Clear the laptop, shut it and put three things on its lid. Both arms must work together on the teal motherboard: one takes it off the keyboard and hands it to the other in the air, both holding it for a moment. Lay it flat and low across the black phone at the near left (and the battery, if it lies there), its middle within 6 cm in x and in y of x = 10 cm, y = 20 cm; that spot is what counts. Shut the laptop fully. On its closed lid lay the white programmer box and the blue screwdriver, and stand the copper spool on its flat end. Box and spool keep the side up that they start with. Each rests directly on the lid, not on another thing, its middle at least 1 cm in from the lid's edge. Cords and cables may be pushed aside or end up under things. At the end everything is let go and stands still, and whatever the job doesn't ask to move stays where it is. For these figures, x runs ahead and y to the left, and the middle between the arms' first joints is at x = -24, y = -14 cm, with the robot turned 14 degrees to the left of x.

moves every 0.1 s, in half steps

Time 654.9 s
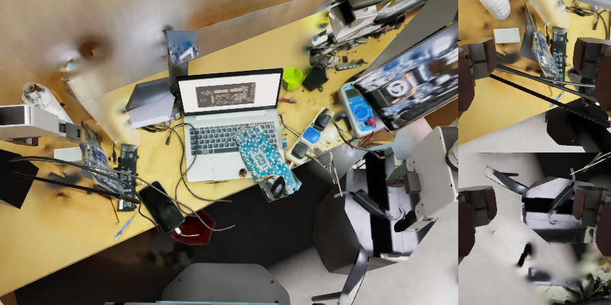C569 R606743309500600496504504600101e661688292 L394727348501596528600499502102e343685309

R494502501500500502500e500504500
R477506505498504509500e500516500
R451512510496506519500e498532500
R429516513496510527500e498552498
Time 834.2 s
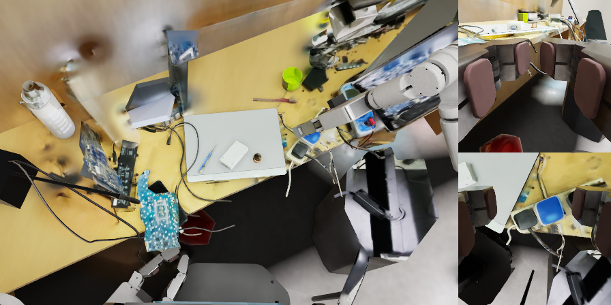C569 R563767377471593524586514550101e643710302 L466802287561508579579500439023e390728150

L486500523
L488500521
L488500521
L490500519
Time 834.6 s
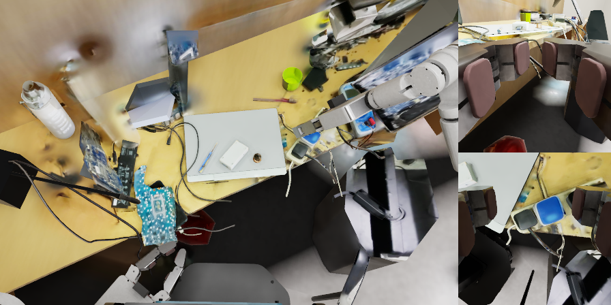C569 R563767377471593524586514550101e643710302 L463802292561508579579500439026e388730152

L490500519
L497500507
L505498493
L509498484e495490495
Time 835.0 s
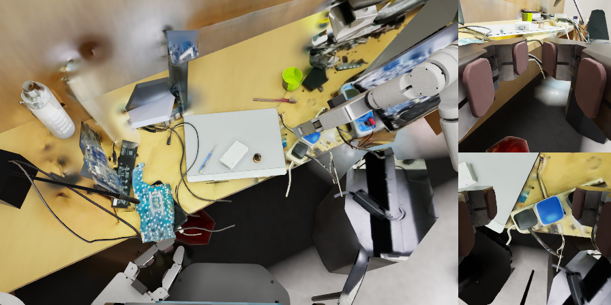C569 R563767377471593524586514550101e643710302 L462802293561508579579500439027e387731152

L512496479e496486493
L513496475
L509496484
L507496486500500500519
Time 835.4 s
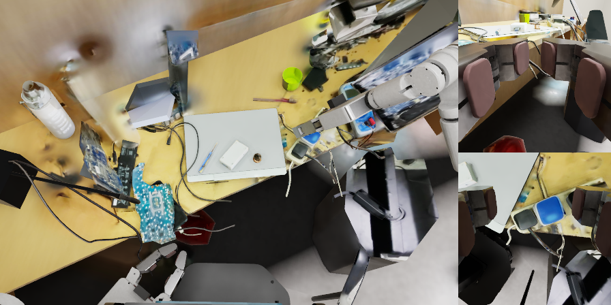C569 R563767377471593524586514550101e643710302 L464801289561508579579500439031e387728150

L509494484500500500518
L511494483
L509494486
L507496486
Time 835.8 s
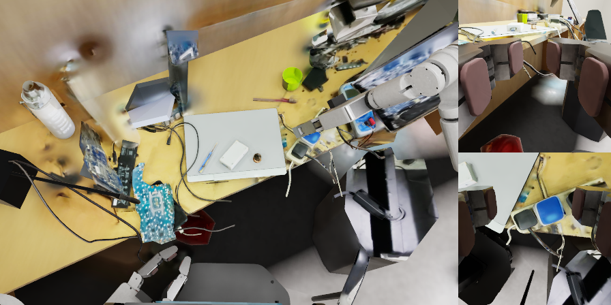C569 R563767377471593524586514550101e643710302 L466800286561508579579500439040e389726149

L506496489
L506496491
L503498493
L503500493500500500520
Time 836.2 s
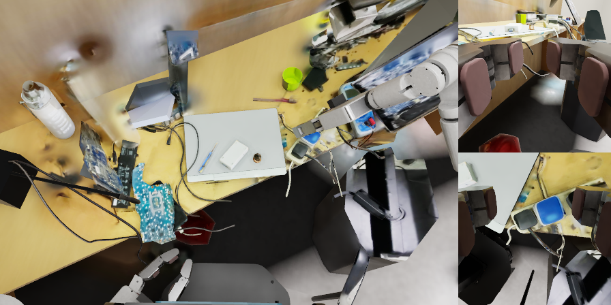C569 R563767377471593524586514550101e643710302 L467799284561508579579500439047e390724148

L505500493500500500522
L505498493500500500506
L505498493
L505498493
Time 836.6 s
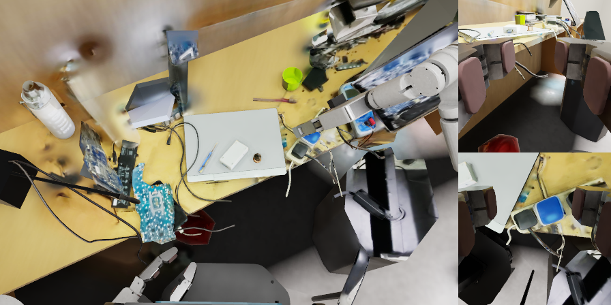C569 R563767377471593524586514550101e643710302 L468798283561508579579500439061e390723148

L505500493
L503500493
L503498495
L503500495
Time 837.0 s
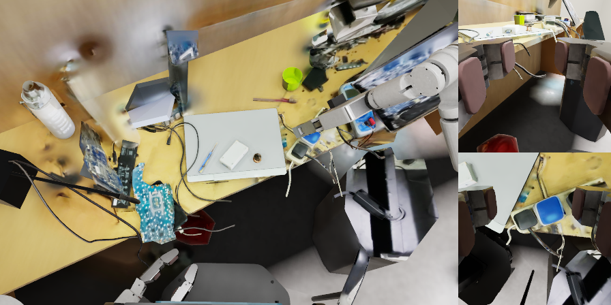C569 R563767377471593524586514550101e643710302 L469798282561508579579500439061e391722147

L503500495
L501500496
L501498496
L504498497
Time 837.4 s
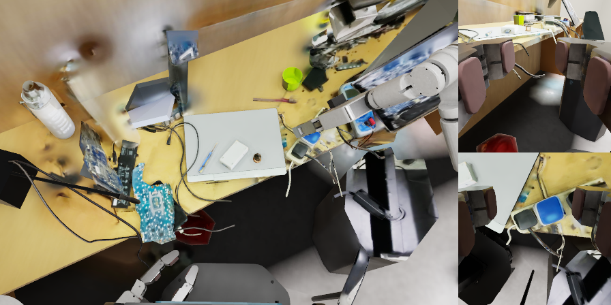C569 R563767377471593524586514550101e643710302 L469798281561508579579500439061e391722147

L504500497
L503500495
L503500495
L503500495
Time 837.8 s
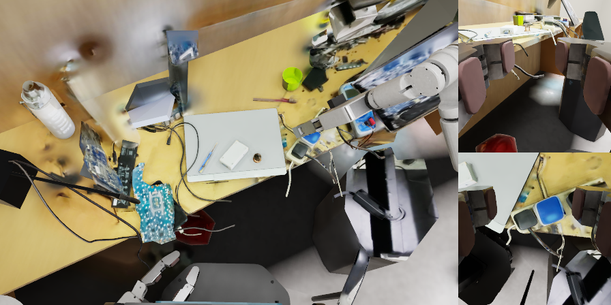C569 R563767377471593524586514550101e643710302 L470798280561508579579500439061e391721147

L501500496
hold
hold
hold
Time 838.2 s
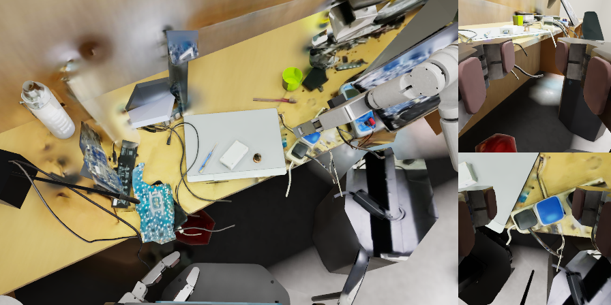C569 R563767377471593524586514550101e643710302 L470798280561508579579500439061e392721147

hold
hold
hold
hold
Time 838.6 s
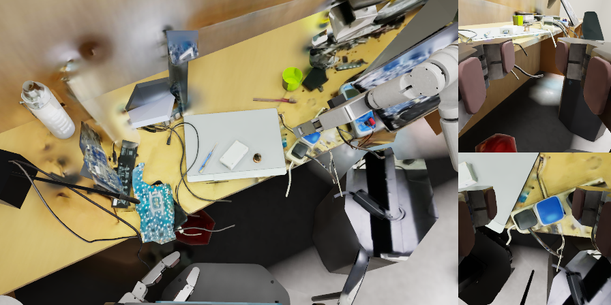C569 R563767377471593524586514550101e643710302 L470798280561508579579500439062e392721147

hold
hold
hold
hold
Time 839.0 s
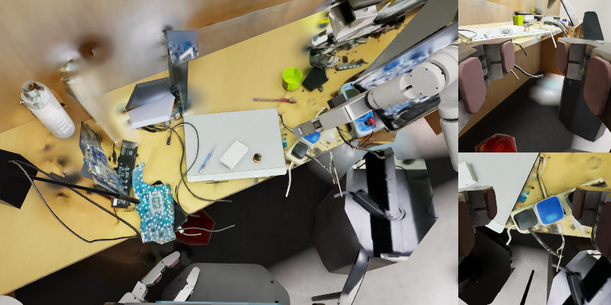C569 R563767377471593524586514550101e643710302 L470798280561508579579500439062e392721147

hold
hold
hold
hold
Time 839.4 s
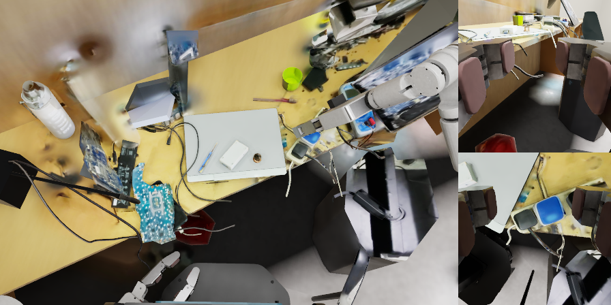C569 R563767377471593524586514550101e643710302 L470798280561508579579500439062e392721147

hold
hold
hold
hold
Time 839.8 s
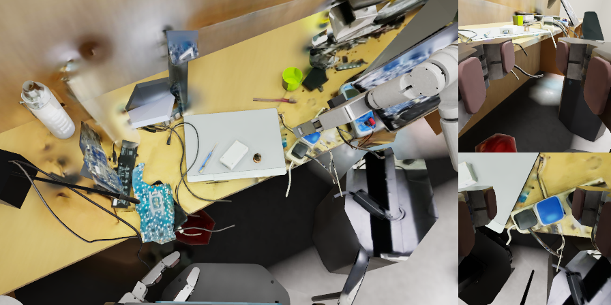C569 R563767377471593524586514550101e643710302 L470798279561508579579500439062e392721147

hold
hold
hold
hold
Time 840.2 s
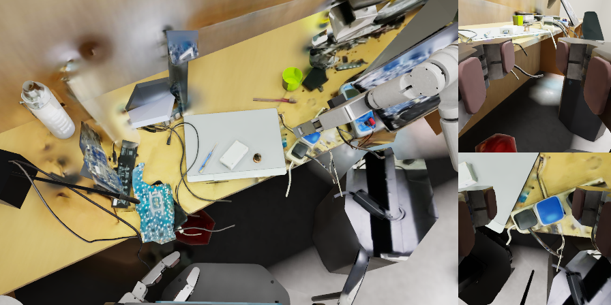C569 R563767377471593524586514550101e643710302 L470798279561508579579500439062e392721147

hold
hold
hold
hold
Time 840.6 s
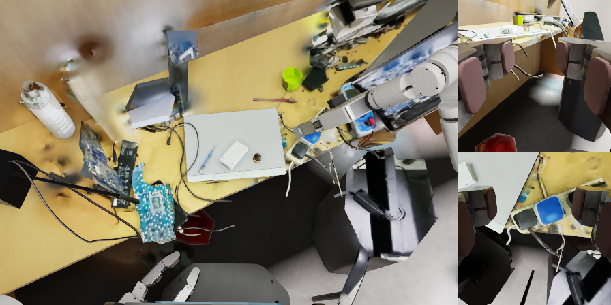C569 R563767377471593524586514550101e643710302 L470798279561508579579500439062e392721147

hold
hold
hold
hold
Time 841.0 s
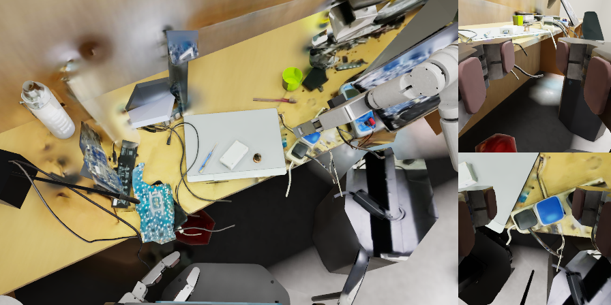C569 R563767377471593524586514550101e643710302 L470798279561508579579500439062e392721147

hold
hold
hold
hold
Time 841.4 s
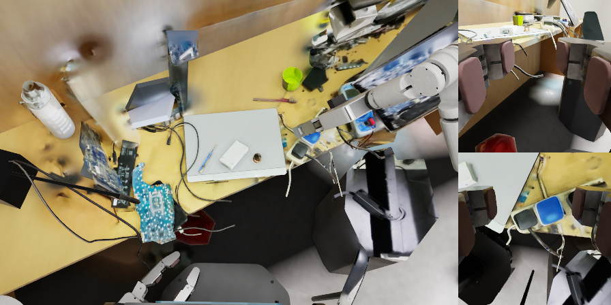C569 R563767377471593524586514550101e643710302 L470798279561508579579500439062e392721147

hold
hold
hold
hold
